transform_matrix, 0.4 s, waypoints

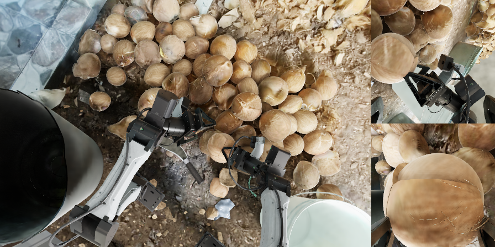R 328 17 225, 0 73 -68, 24 -66 -71, 81. L 311 149 349, 51 -65 -57, 60 -21 77, 98. Camera 200 129 1099, 12 10 -99, 63 -78 0
right matrix: 0.970 0.244 0.000 0.328 0.167 -0.662 0.731 0.017 0.178 -0.709 -0.683 0.225; gripper: 0.081
left matrix: 0.619 0.599 0.509 0.311 0.732 -0.205 -0.649 0.149 -0.284 0.774 -0.565 0.349; gripper: 0.098

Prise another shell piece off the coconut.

right matrix: 0.862 -0.500 0.078 0.351 -0.383 -0.544 0.746 0.009 -0.331 -0.673 -0.661 0.262; gripper: 0.040
left matrix: 0.835 0.258 0.486 0.300 0.543 -0.523 -0.657 0.130 0.084 0.812 -0.577 0.310
